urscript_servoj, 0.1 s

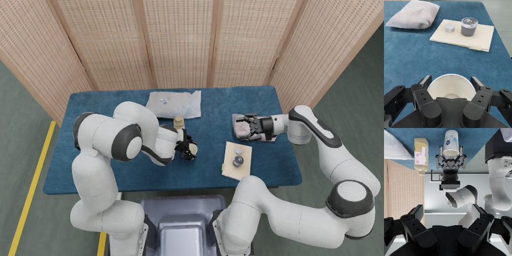R joints -116 59 80 -134 14 105 19, 393 -300 266, 1 99 -17, -100 1 -1, 85. L joints -7 20 -24 -140 -96 147 107, 380 -91 71, 0 -74 -67, -100 0 0, 68. Camera -171 -34 1225, 51 -3 -86, -5 -100 1
servoj([-2.0290, 1.0336, 1.3988, -2.3437, 0.2453, 1.8302, 0.3258]) # right
rq_move(1) # right
servoj([-0.1227, 0.3496, -0.4269, -2.4448, -1.6839, 2.5634, 1.8671]) # left
rq_move(50) # left

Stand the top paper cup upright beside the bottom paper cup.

servoj([-2.0290, 1.0336, 1.3988, -2.3437, 0.2453, 1.8312, 0.3258]) # right
rq_move(0) # right
rq_move(1) # left
